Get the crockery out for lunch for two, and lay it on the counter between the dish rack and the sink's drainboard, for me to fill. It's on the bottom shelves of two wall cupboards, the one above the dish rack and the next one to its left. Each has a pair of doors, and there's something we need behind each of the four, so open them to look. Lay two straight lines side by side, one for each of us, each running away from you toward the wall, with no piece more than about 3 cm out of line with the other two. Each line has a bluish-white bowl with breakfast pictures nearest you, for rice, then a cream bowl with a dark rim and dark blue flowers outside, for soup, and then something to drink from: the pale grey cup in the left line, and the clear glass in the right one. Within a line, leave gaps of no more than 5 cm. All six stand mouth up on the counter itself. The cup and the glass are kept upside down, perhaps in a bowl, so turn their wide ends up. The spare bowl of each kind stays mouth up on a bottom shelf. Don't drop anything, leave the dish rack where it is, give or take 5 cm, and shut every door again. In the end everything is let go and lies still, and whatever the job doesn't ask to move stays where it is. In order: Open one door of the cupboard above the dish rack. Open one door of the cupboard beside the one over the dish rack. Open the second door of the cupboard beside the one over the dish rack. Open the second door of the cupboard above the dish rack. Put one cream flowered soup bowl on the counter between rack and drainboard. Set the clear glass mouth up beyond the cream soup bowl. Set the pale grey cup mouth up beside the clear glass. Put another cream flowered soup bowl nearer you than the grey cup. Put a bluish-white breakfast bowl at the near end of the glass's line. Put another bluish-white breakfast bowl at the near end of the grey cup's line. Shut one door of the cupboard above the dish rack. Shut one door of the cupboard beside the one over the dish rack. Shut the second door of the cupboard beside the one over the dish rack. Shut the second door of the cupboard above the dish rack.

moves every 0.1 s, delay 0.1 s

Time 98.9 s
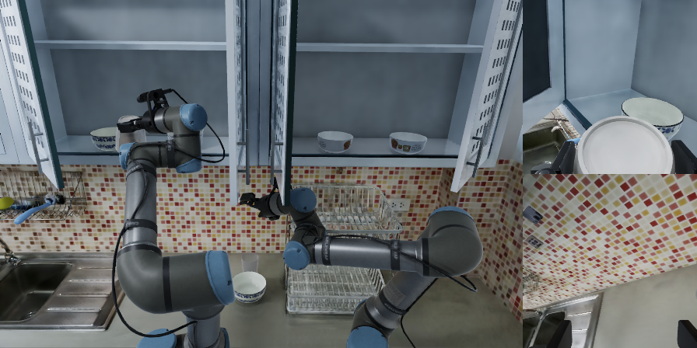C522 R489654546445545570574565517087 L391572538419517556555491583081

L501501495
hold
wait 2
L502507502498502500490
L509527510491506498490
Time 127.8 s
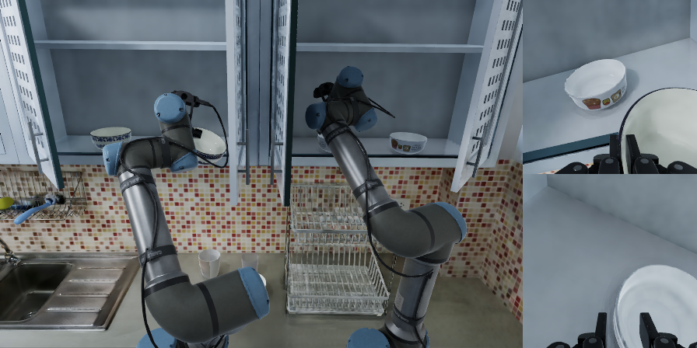C522 R560590585489570570590477537031 L438583539492544589596527495009

L506507486502501503492
L501501496
hold
hold
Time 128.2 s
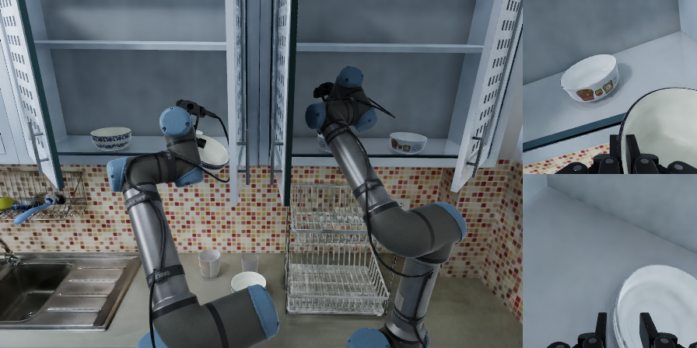C522 R560590585489570570590477537031 L441585534492542591595532494009

hold
L500522507494502501492
L503579520479509503492
L514649526461519507492
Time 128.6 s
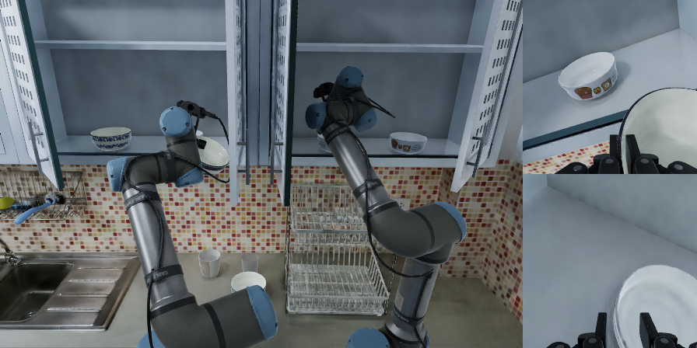C522 R560590585489570570590477537031 L441591535493546589594532491009

L513617517470516505492
L524630500467520508492
L528628484467523509492
L526612484471520508492
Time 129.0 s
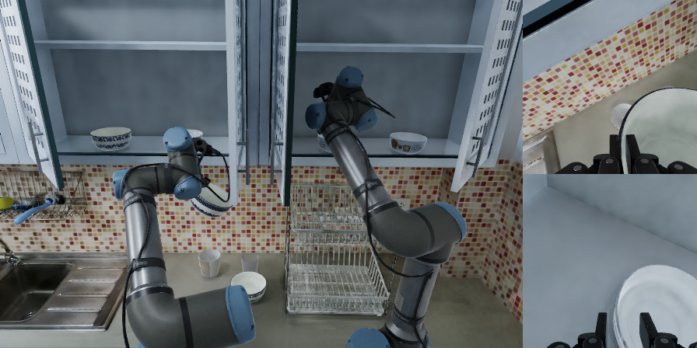C522 R560590585489570570590477537031 L447637540506578562586527457009

L514561485484513505492
L505520494495504502492
L504517495495504502492
hold
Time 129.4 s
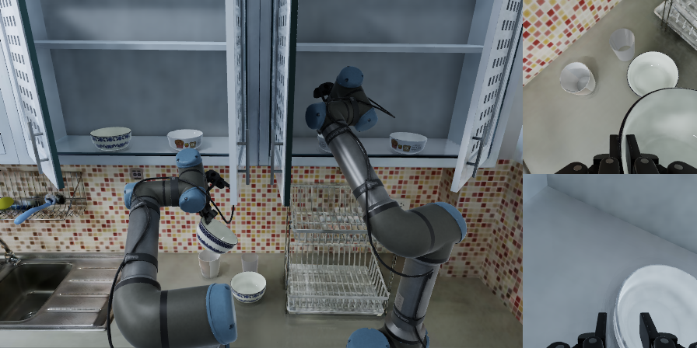C522 R560590585489570570590477537031 L453662535510591541576520439009

hold
hold
hold
L500506507500501499492
L498525526498502495492
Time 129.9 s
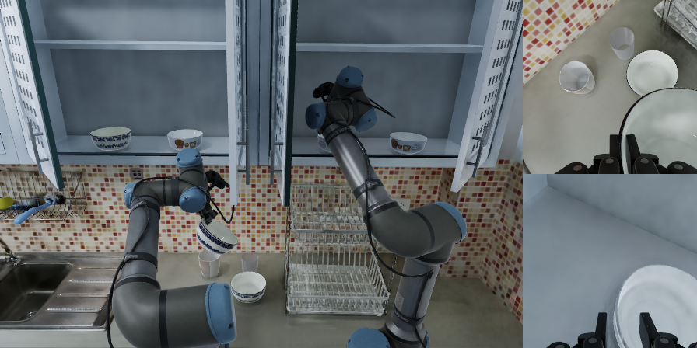C522 R560590585489570570590477537031 L453662535510591541576520438009

L494554551496505490492
L488583570495507485492
L482603575496509480492
L476614569499508476492
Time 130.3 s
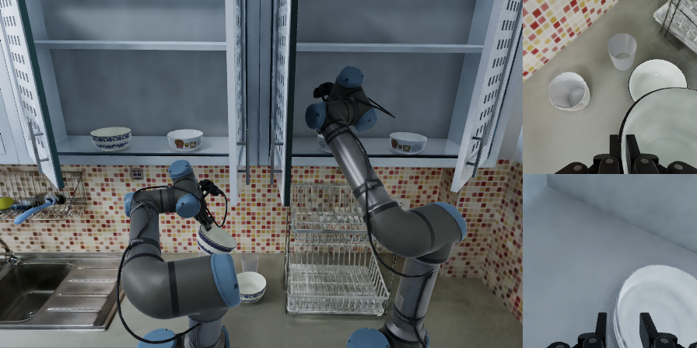C522 R560590585489570570590477537031 L449683554525590536574507433009

L471617557502506474492
L471610540506504475492
L473596524508501476492
L478577511510499479492
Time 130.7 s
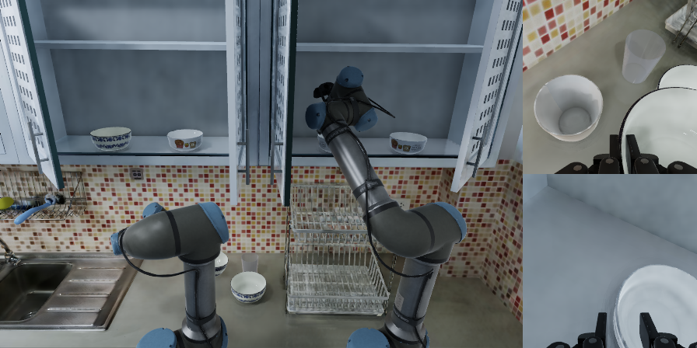C522 R560590585489570570590477537031 L438723573554576538567489427009

L484554503509498484492
L491532500506498490492
L496514499502499495492
L500504499
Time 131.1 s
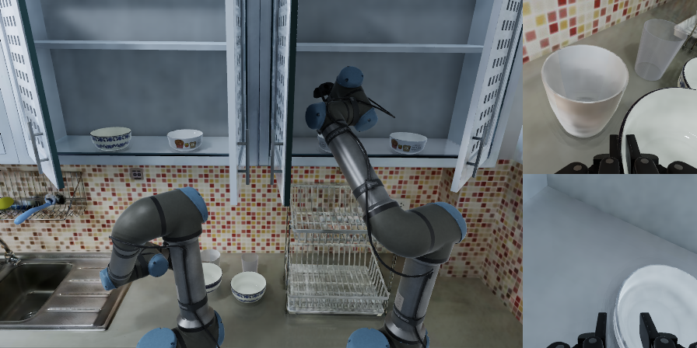C522 R560590585489570570590477537031 L433742575565560546566484427009

L501500499
hold
hold
L500508500
L500523500
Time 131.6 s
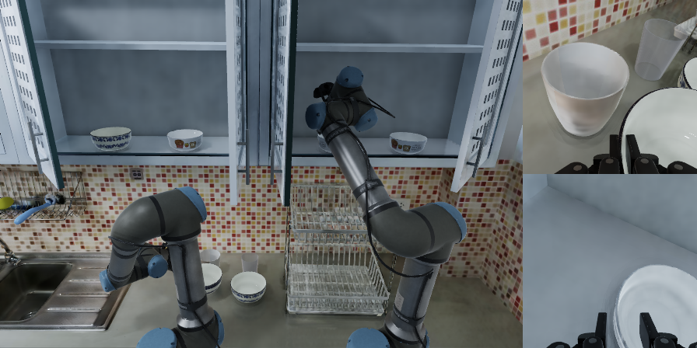C522 R560590585489570570590477537031 L433742575566560546566484427009

L500530500
L500520499
L500506499
hold
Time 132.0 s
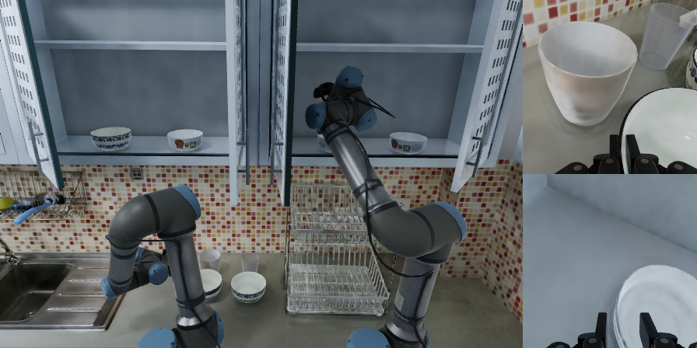C522 R560590585489570570590477537031 L433750575566560546566484427009

hold
hold
L501500500500500501523
L500500500500500501523
L499495499500500500523
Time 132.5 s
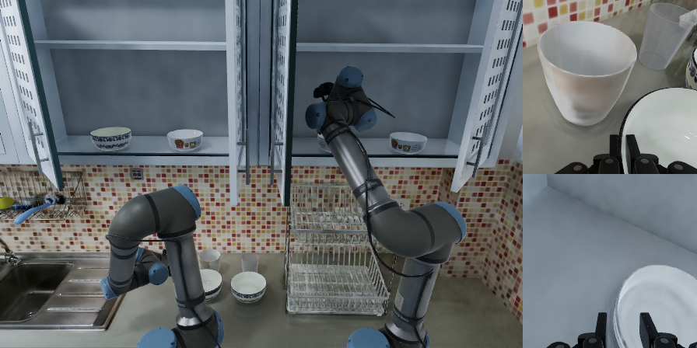C522 R560590585489570570590477537031 L433750575565560546566484427014

L497489498500500499512
L496484498
L495483499
L496490499
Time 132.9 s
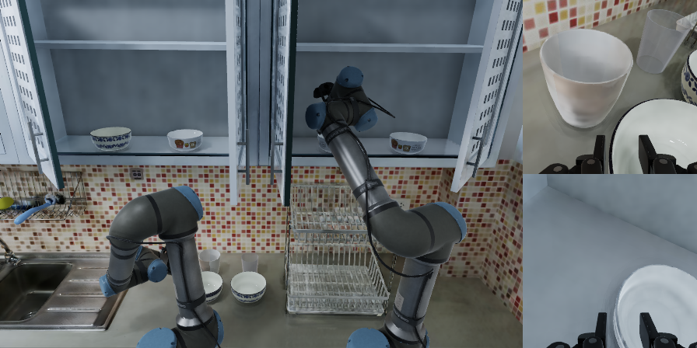C522 R560590585489570570590477537031 L432746574566560546566483427031

L496489499
L496488499
L495483499
L496488499
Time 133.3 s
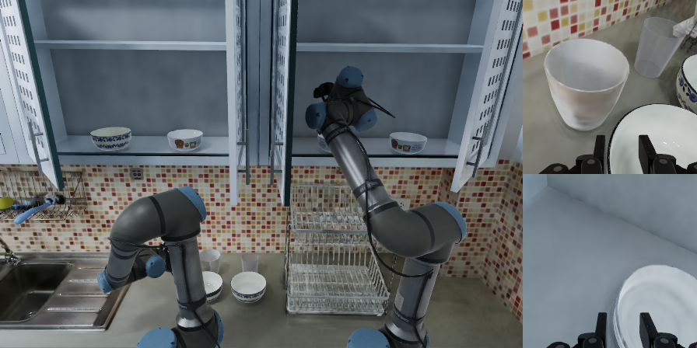C522 R560590585489570570590477537031 L431742573566559546566483427031

L498494500
hold
hold
hold
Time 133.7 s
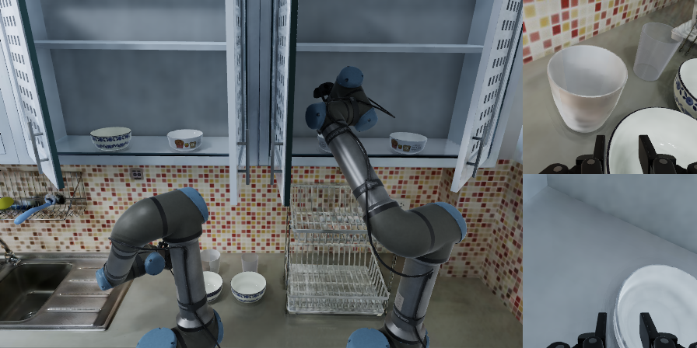C522 R560590585489570570590477537031 L430740573566559546566483427031

L499495501500501503500
L500482501499504508500
L501459500499507516500
L503433495500510524500
L506408484501511530500
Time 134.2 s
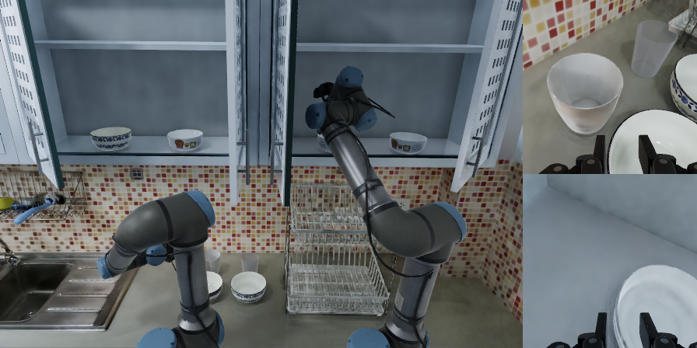C522 R560590585489570570590477537031 L430731573560568542564490423031

L511386468502512535500
L515371448504511537500
L518364426506509537500
L512412446505505523500
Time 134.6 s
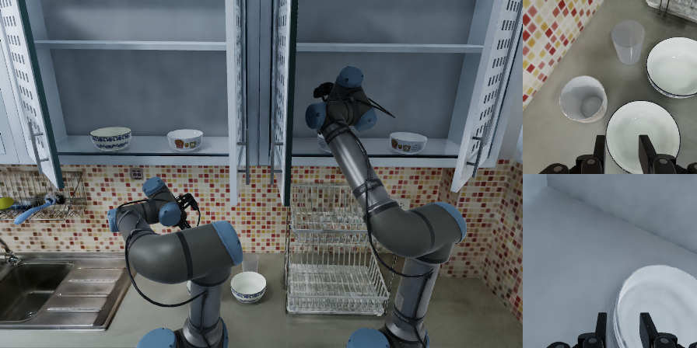C522 R560590585489570570590477537031 L435689559531588536551517415031

L511418436506503522500
L509419421506502522500
L508427430506502519500
L504445435505501515500
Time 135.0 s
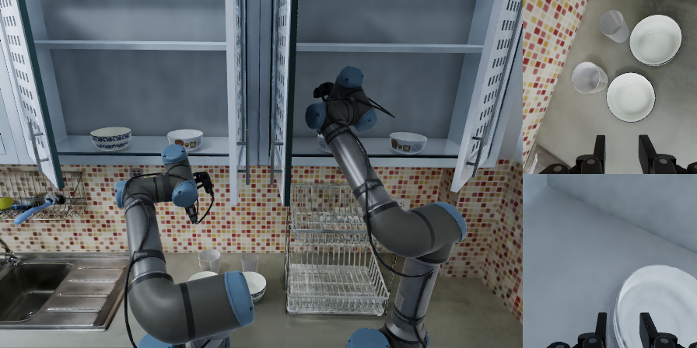C522 R560590585489570570590477537031 L440656533505591541538536415031

L502457440505501512500
L503455438505501512500
L500482472502500505500
L500496494
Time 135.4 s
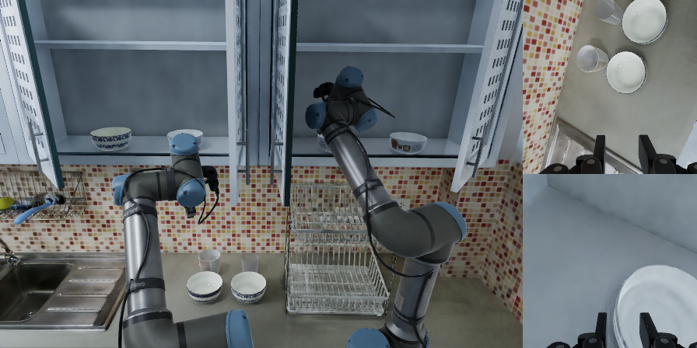C522 R560590585489570570590477537031 L442641513492589545531545417031

hold
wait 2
L500497503
L501487510501498497500
L502472522502496494500
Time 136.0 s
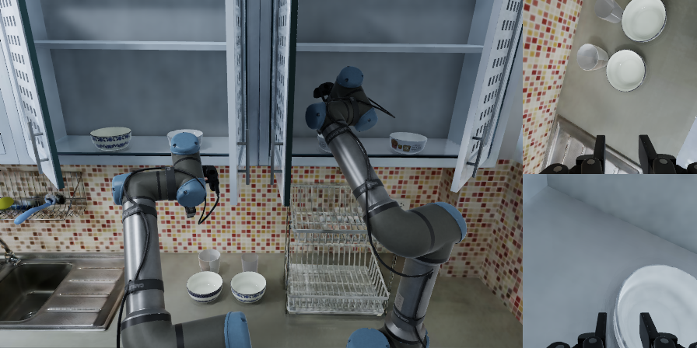C522 R560590585489570570590477537031 L442640513491589546532546417031

L503458534502494491500
L503448546503493489500
L502442556503492487500
L501441564503491485500
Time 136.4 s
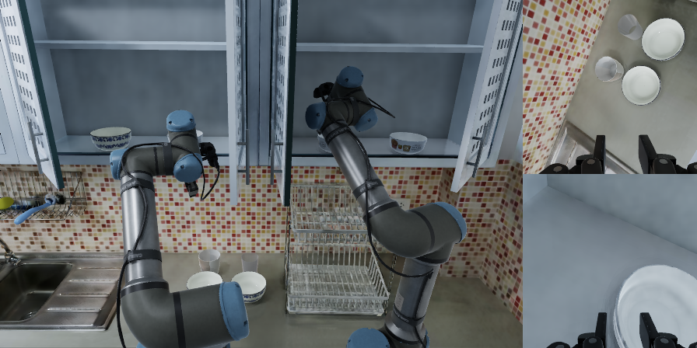C522 R560590585489570570590477537031 L442624526498587548543545421031

L499442570503490484500
L497446574503490483500
L495452575502490483500
L494459573501491483500
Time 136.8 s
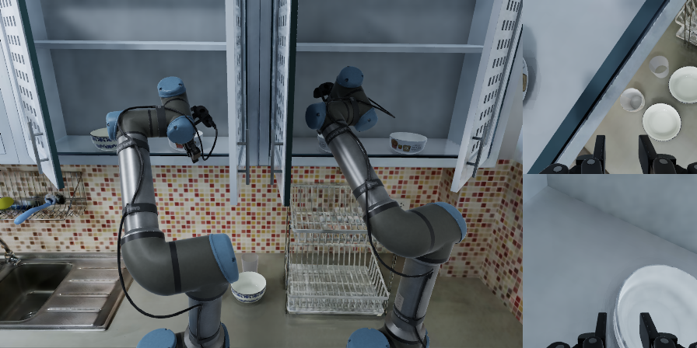C522 R560590585489570570590477537031 L441603551509584553560538430031

L493467568501492485500
L493474560501493486500
L493482550501494489500
L494488538500495491500
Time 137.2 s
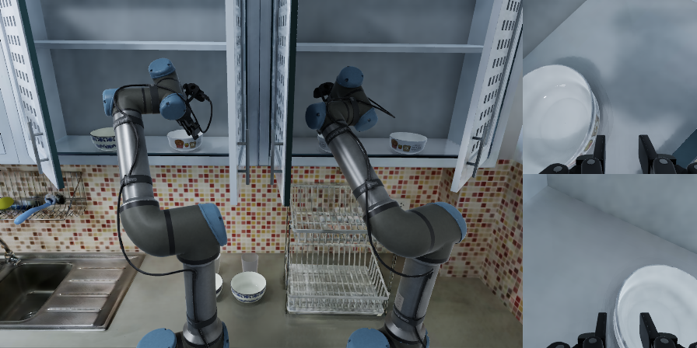C522 R560590585489570570590477537031 L437591575519581556573527437031

L496494524500497495500
L499497510500499497500
L500499503
hold
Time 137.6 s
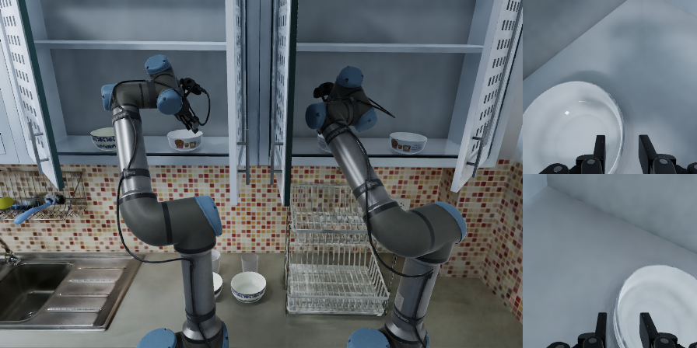C522 R560590585489570570590477537031 L436589583522579557577522440031

hold
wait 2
R499512509
R499537524
R499547530
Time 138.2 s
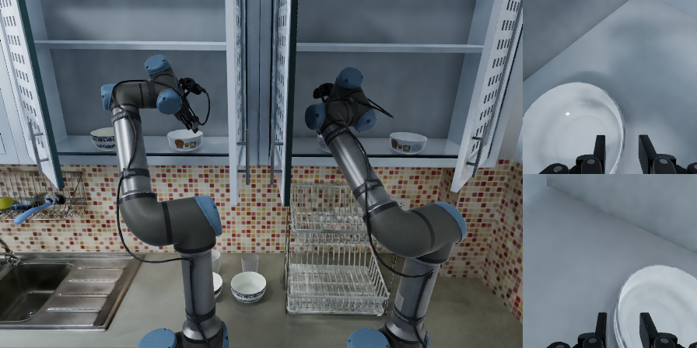C522 R560592586489570570590477537031 L436589583522579557577522440031

R500532519
R500508505
hold
hold
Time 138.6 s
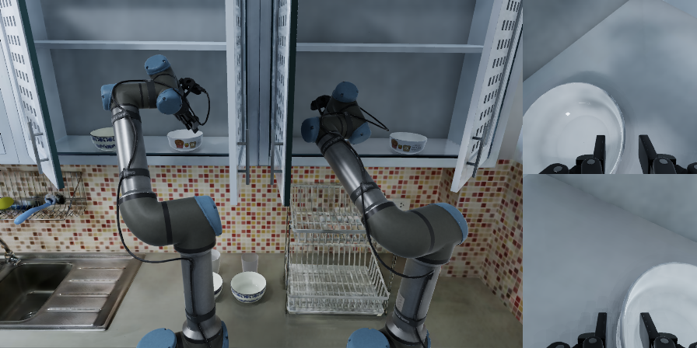C522 R559602593489570570590477537031 L436589583522579557577522440031

hold
R500500500500500500469
R500500500500500500469
R500500500500500500470
R500500500500500500485
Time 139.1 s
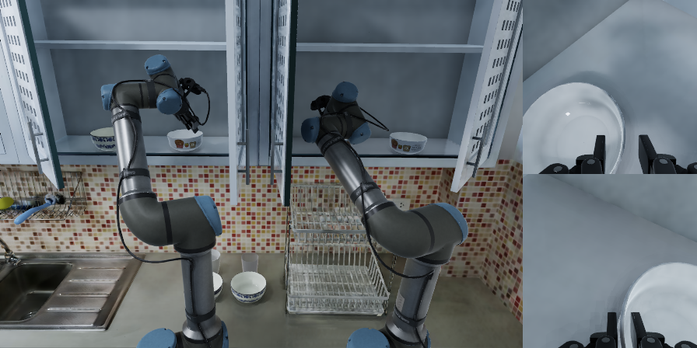C522 R559602593489570570590477537011 L436589583522579557577522440031

R500500500500500500493
R500500500500500500493
R500494500500500500493
R500488500
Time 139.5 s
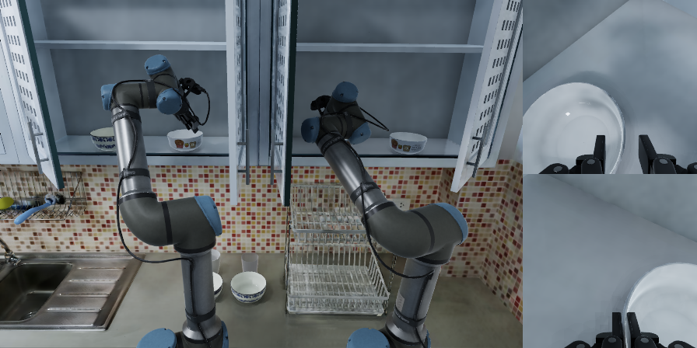C522 R559602592489570570590477537007 L436589583522579557577522440031

R500483500
R500484500
R500483501
R499483501
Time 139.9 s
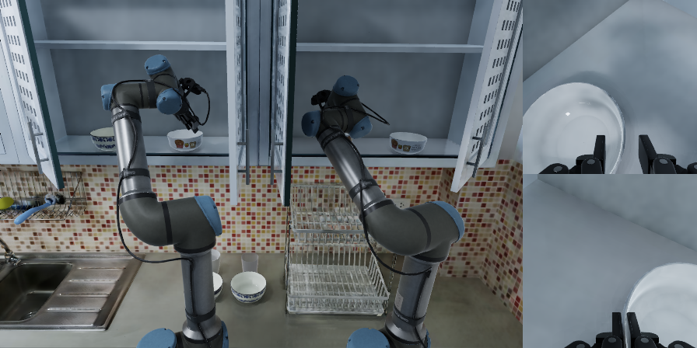C522 R559597592489570570590477537007 L436589583522579557577522440031

R499484501
R500491500
R500497501
hold
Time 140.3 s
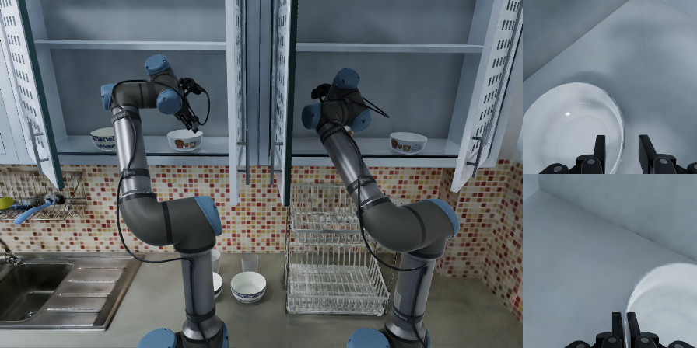C522 R559592592489570570590477537007 L436589583522579557577522440031

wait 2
R496497493501499502493
R487491474503494506493
R476483446506488512493
R468477420509482517493
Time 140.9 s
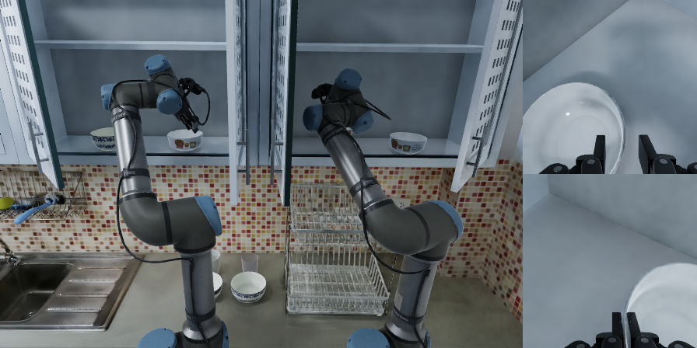C522 R557591587483568571589481541007 L436589583522579557577522440031

R466476402510479520493
R468480396511478520493
R474487400510479518493
R481493416508482514493
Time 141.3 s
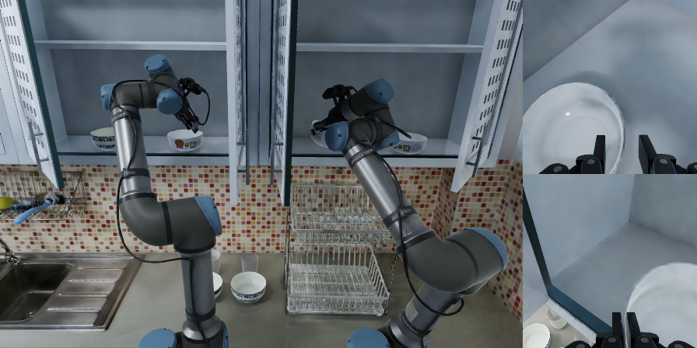C522 R546583553449552569579496561007 L436589583522579557577522440031

R490497443505487509493
R496499474503494504493
R499500493
hold
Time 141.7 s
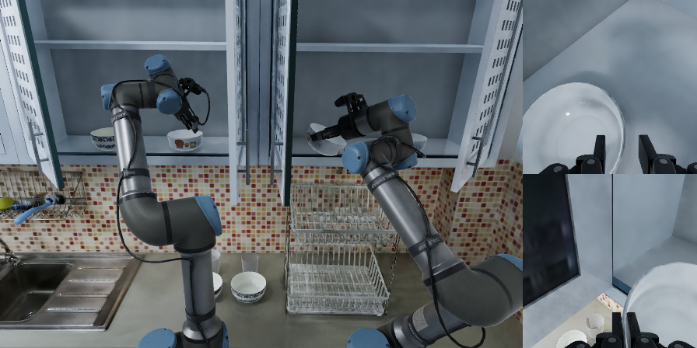C522 R544582534435541563570500572007 L436589583522579557577522440031

hold
hold
R495507495498499501493
R482528483492495502493
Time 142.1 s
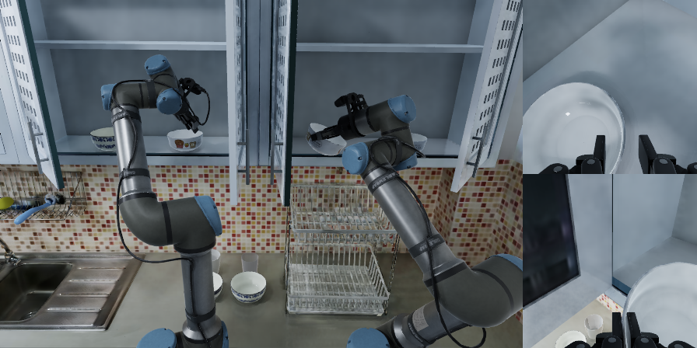C522 R543582533435541564570500572007 L436589583522579557577522440031

R465557464485490503493
R453585444478485503493
R450605429474483501493
R457616422472483498493
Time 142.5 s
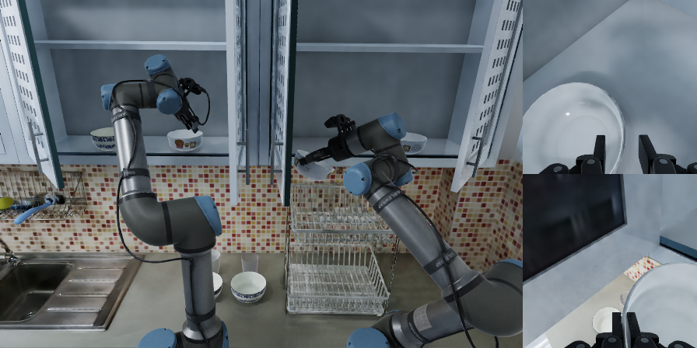C522 R531604519427551545560517579007 L436589583522579557577522440031

R467617421472484495493
R479607428476486494493
R487587441481489494493
R494557462488493495493
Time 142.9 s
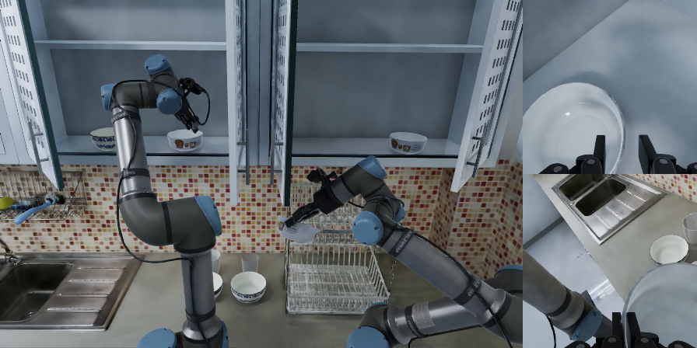C522 R521645491425565511546539580007 L436589583522579557577522440031

R498525483494497497493
R500507496
hold
hold
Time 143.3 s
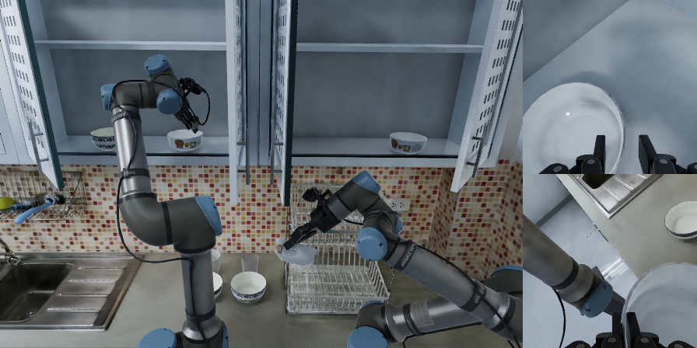C522 R520655484427569503544544578007 L436589583522579557577522440031

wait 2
R495504504
R482517515501502497493
R464537530502505492493
R447558541504507488493
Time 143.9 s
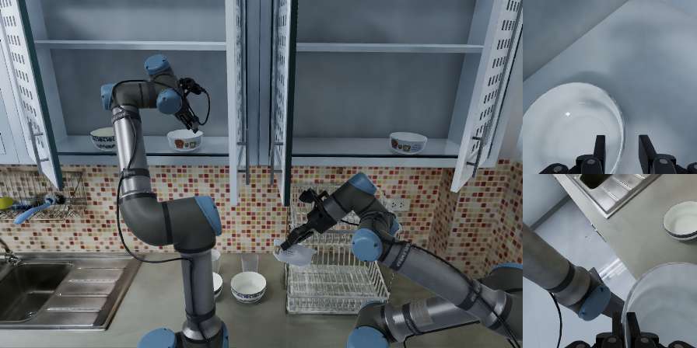C522 R516659487429570504546542578007 L436589583522579557577522440031

R436577545506509485493
R431593543509510484493
R433604537511511483493
R440609530514510484493
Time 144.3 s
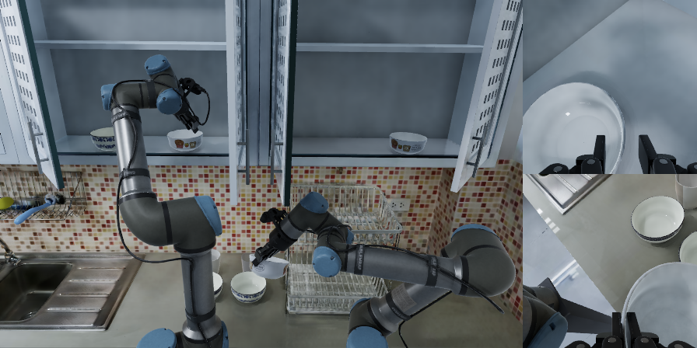C522 R493687502444580519561525575007 L436589583522579557577522440031

R452606521516509485493
R465599514519508487493
R477586508519507490493
R487571504519505493493
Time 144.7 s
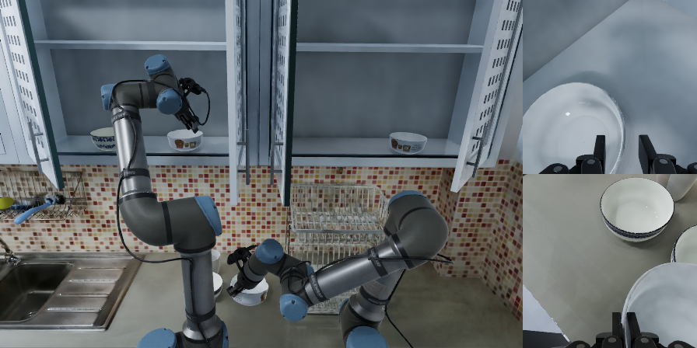C522 R476725509461582543572498570007 L436589583522579557577522440031

R494554502516503495493
R499537501513502496493
R500522500508501498493
R500509500504501499493
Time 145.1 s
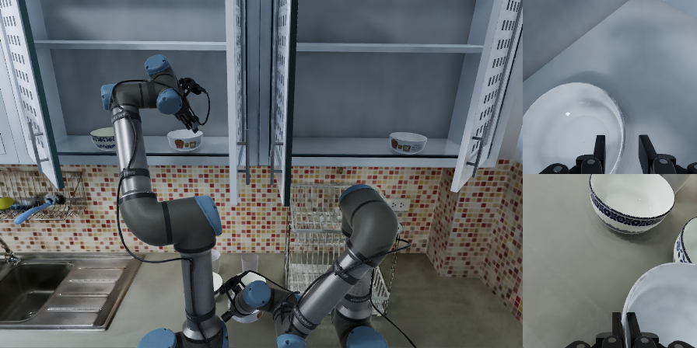C522 R474744510468574559574480564007 L436589583522579557577522440031

R500502500
hold
hold
hold
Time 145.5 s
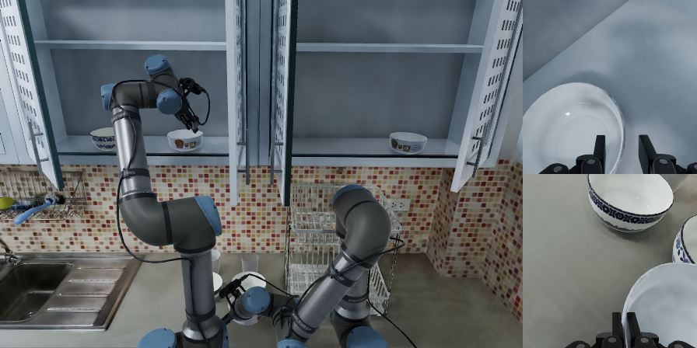C522 R474745510469573561574479564007 L436589583522579557577522440031

R500509500
R501525500499500501493
R502532500
R502521500
R501506501
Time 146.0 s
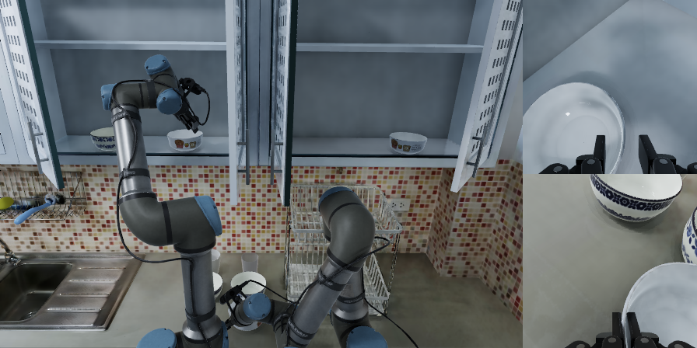C522 R474752510468573560574480564007 L436589583522579557577522440031

hold
hold
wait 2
R500500500500500501524
R500500500500500501524
